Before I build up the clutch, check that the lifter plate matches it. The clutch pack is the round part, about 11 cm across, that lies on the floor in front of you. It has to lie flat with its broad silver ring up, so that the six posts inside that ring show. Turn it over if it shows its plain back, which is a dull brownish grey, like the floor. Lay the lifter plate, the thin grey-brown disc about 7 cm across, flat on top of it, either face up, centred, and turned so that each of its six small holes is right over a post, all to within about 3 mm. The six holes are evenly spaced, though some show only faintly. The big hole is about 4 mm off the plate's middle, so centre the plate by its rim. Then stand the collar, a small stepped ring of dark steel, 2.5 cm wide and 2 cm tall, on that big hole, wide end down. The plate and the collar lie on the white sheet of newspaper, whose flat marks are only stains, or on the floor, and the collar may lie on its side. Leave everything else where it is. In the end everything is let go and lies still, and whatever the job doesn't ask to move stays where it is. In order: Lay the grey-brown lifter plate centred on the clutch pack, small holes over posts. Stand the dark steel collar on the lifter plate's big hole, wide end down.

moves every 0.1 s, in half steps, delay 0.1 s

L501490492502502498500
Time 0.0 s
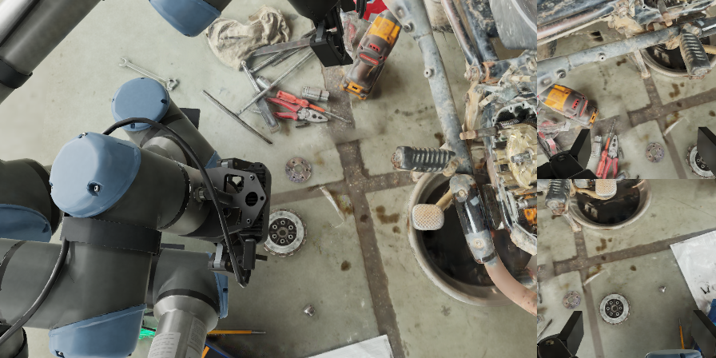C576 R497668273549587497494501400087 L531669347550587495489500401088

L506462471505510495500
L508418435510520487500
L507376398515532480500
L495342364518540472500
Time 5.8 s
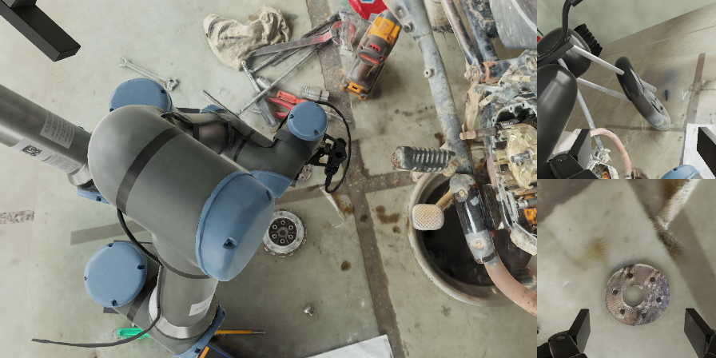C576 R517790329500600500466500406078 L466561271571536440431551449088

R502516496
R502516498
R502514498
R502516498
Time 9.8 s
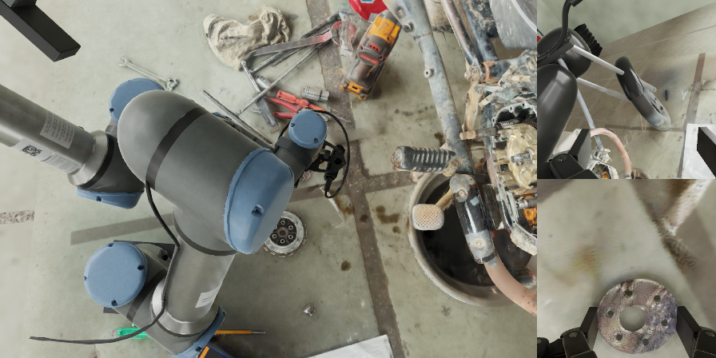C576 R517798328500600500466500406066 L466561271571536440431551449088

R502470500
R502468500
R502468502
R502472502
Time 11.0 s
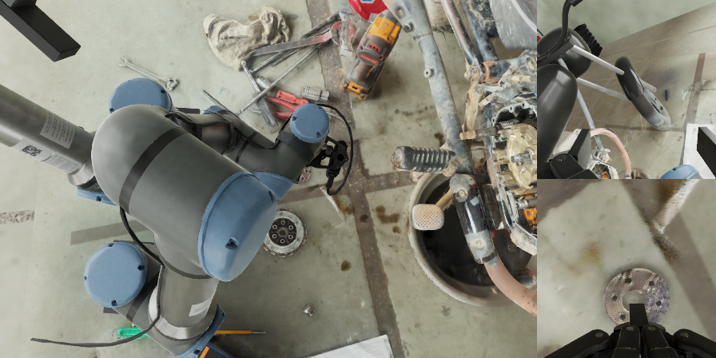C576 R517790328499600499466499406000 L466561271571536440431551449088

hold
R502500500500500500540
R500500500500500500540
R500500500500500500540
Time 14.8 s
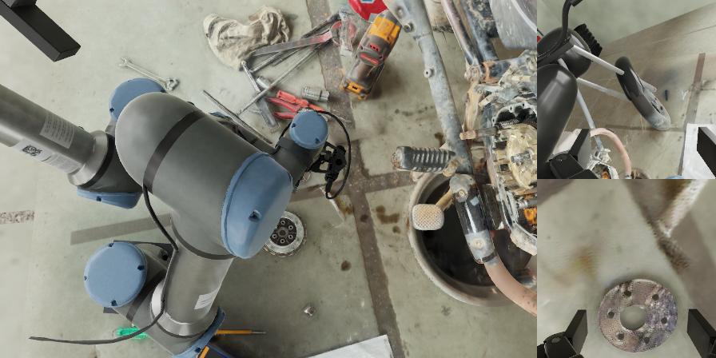C576 R518798328500600500466499406082 L466561271571536440431551449088

R500506500
R500506500
R500504500
hold
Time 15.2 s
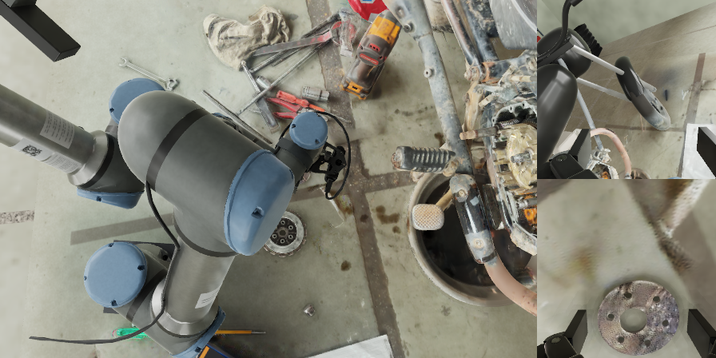C576 R518799328500600500466499406082 L466561271571536440431551449088

hold
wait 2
R500502500500500498460
R500502500500500498460
R498502500500500500460
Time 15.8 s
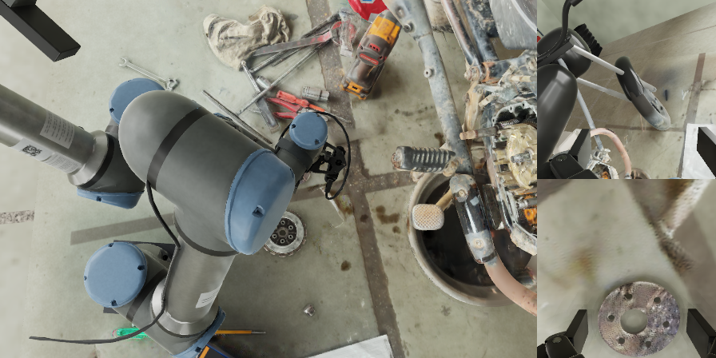C576 R518799328501600500466500406069 L466561271571536440431551449088

R500500500500500500460
R500500500500500500460
R500500500500500500460
R500496500500500500460
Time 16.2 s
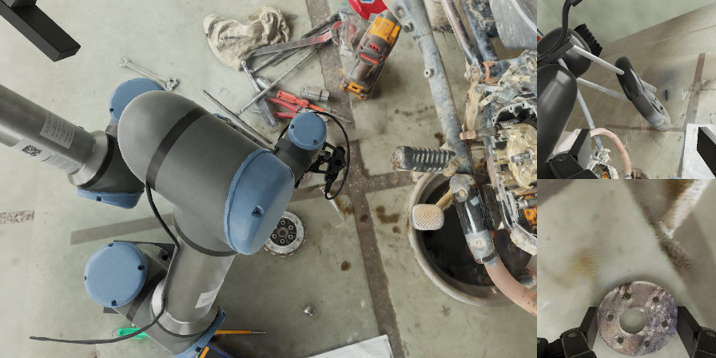C576 R518798328501600500466500406067 L466561271571536440431551449088

hold
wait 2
R500490500
R500482500
R500474500
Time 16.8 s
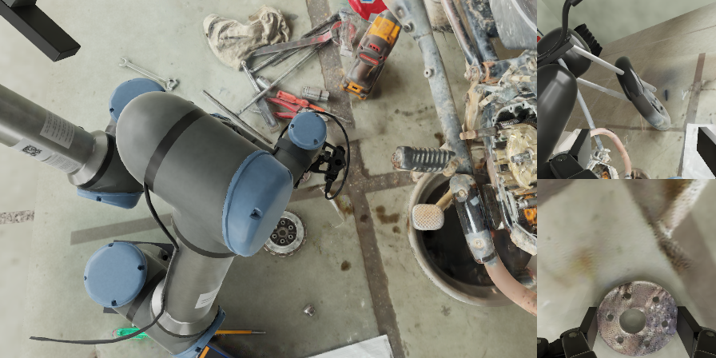C576 R518797328501600500466500406067 L466561271571536440431551449088

R500472500
R500470500
R500468502
R500472500
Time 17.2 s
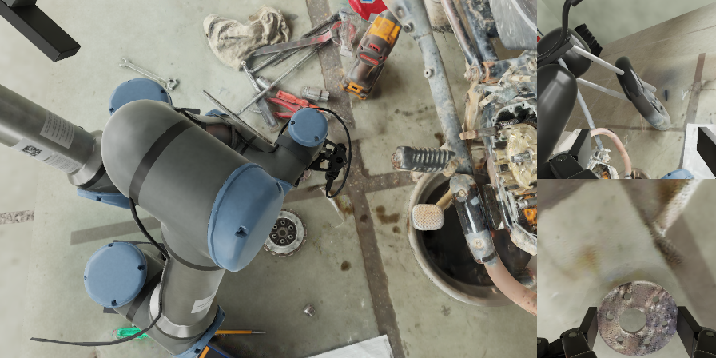C576 R518792327501600500466500406067 L466561271571536440431551449088

R502474502
R502486500
R502492502
hold
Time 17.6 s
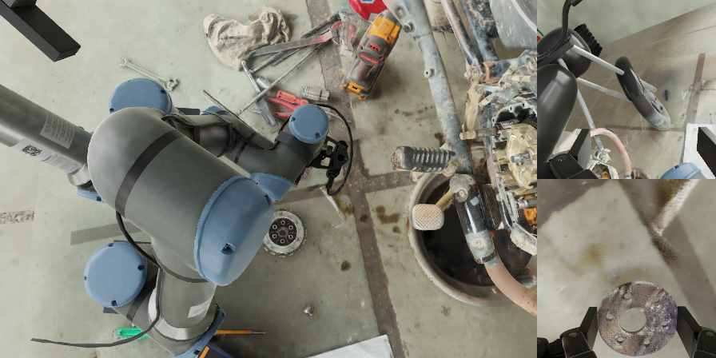C576 R518789328501600500466500406067 L466561271571536440431551449088

hold
R497496492500504502490
R486488466500518502490
R470480434500534502490
R454474405500550500490
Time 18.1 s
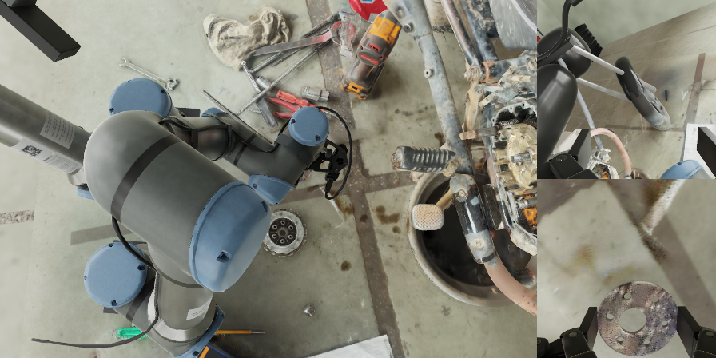C576 R515787322500600500457499410067 L466561271571536440431551449088

R445472392500558500490
R440476385500560500490
R443484392500556500490
R451490413500546500490
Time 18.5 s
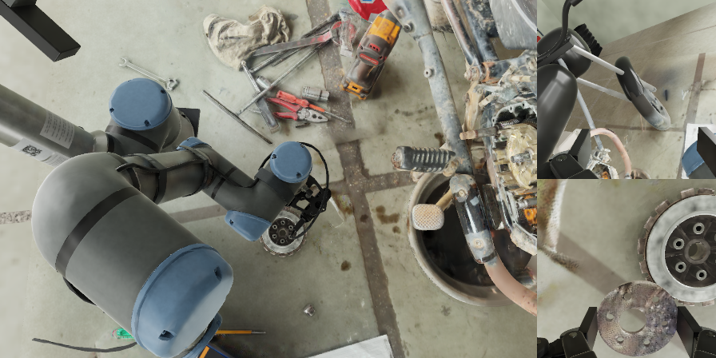C576 R505783302500600499428499431067 L466561271571536440431551449088

R467494443500530500490
R485498476500514500490
R495502491
hold
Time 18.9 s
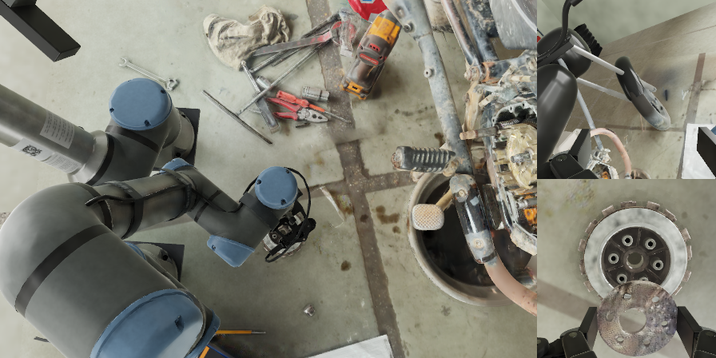C576 R501782296500600500419500441067 L466561271571536440431551449088

hold
hold
R505506491
R510510483
R513512479
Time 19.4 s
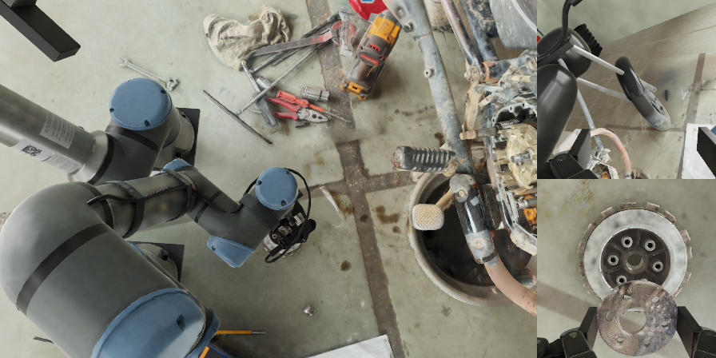C576 R502783294500600500419499441067 L466561271571536440431551449088

R512512483
R510512485
R510512487
R509510489
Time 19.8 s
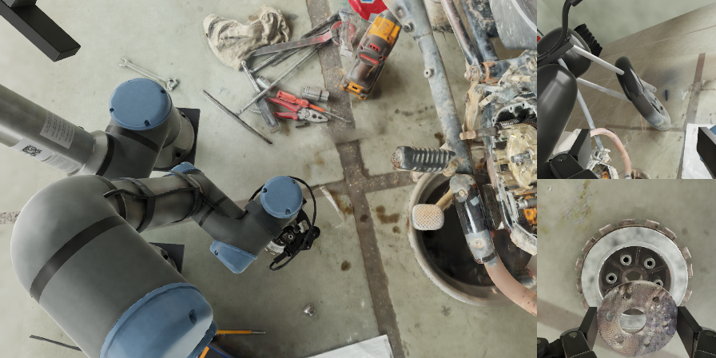C576 R504785291500600500419500441067 L466561271571536440431551449088

R509510489
R509508491
R507508491
R507506493
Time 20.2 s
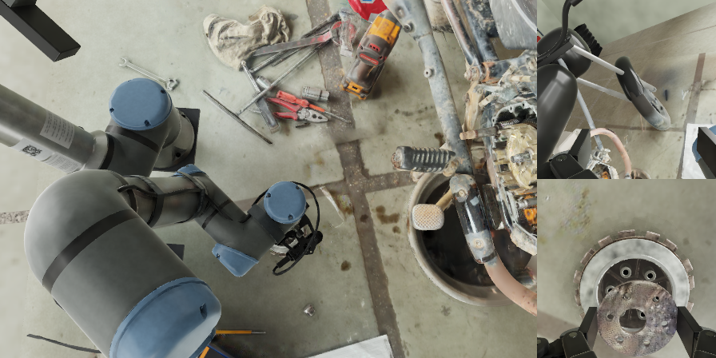C576 R505787289500600500419499441067 L466561271571536440431551449088

R507506493
R505506493
R505506495
R504504497
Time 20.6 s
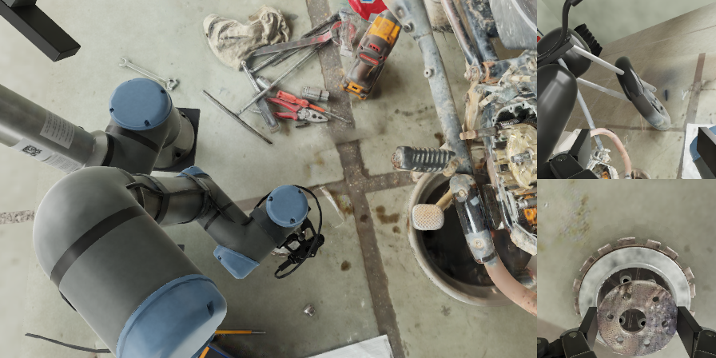C576 R506788288500600500419500441067 L466561271571536440431551449088

R502504496
R502504498
R502506498
R502506498
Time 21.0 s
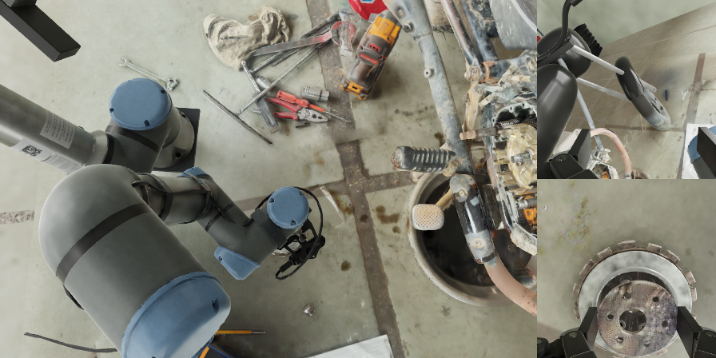C576 R506788288500600500419500441067 L466561271571536440431551449088

R502506498
R502506498
R502506498
R502504498
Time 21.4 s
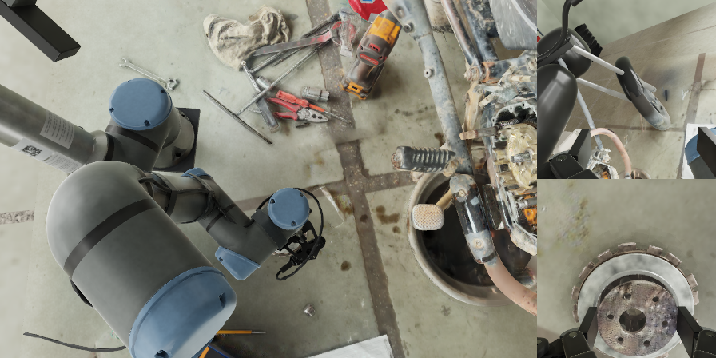C576 R507789287500600500419499441067 L466561271571536440431551449088

R502504498
R500504498
R502506498
R500506498
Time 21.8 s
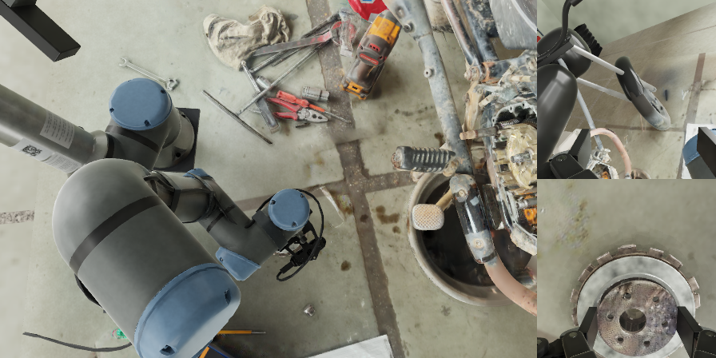C576 R507790287500600500419500441067 L466561271571536440431551449088

R500504498
hold
hold
hold
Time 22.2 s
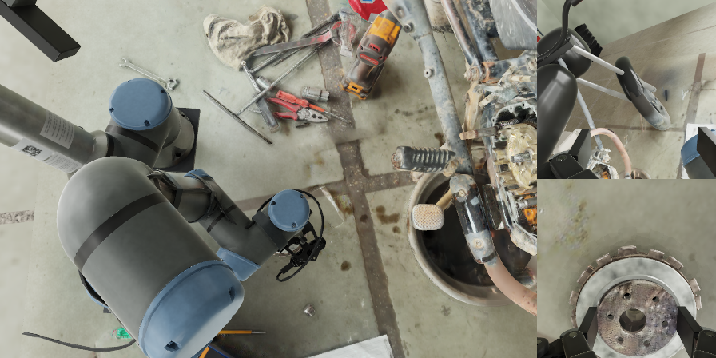C576 R507791287500600500419500441067 L466561271571536440431551449088

hold
R500500500500498498514
R500500500500498498509
R500500500500500500509
hold
